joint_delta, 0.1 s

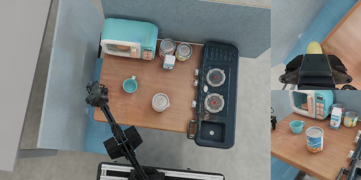R joints 35 31 0 4 56 -5, 311 230 23, -3 5 -100, 61 -79 -6, 53. Camera 123 54 1099, 21 2 -98, 10 -100 0

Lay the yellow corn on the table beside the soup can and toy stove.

R500515496500502501500
